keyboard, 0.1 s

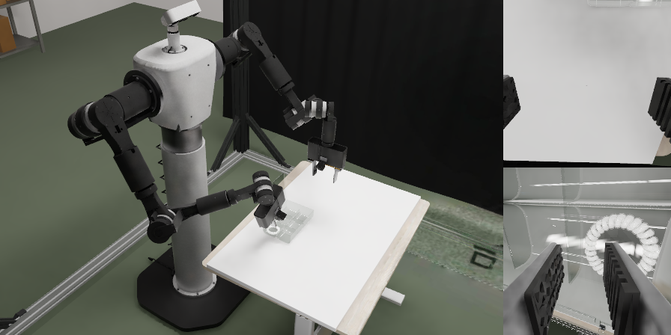R 88 1255 1477, 21 93 31, -51 37 -78, 24. L 279 1130 1600, 0 100 0, -83 0 55, 80. Camera 1300, 0 56 83, 100 0 0

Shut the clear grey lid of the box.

R> d2 r23 w1 k2 j1 x1 L> x1
